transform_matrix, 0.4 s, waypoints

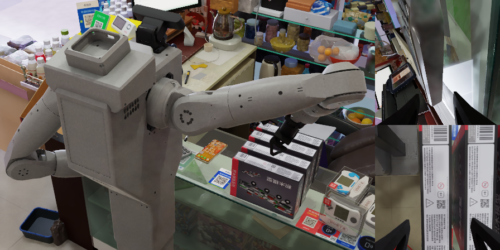R 374 -356 286, 1 35 -94, 100 -3 0, 67. L 365 202 37, 89 10 -44, -45 20 -87, 37. Base. Head 0 55. Camera -1109 -827 1466, 71 41 -58, 50 -87 0
right matrix: 0.026 1.000 0.009 0.374 0.938 -0.027 0.346 -0.356 0.346 -0.001 -0.938 0.286; gripper: 0.067
left matrix: -0.006 -0.454 0.891 0.365 -0.975 0.200 0.095 0.202 -0.221 -0.868 -0.444 0.037; gripper: 0.037
base: 0.000 0.000 0.000
head: 0.000 0.958

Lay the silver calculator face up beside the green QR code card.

right matrix: 0.025 1.000 0.009 0.374 0.937 -0.027 0.347 -0.356 0.347 -0.001 -0.938 0.286; gripper: 0.068
left matrix: -0.004 -0.443 0.896 0.355 -0.971 0.214 0.102 0.212 -0.237 -0.870 -0.431 0.093
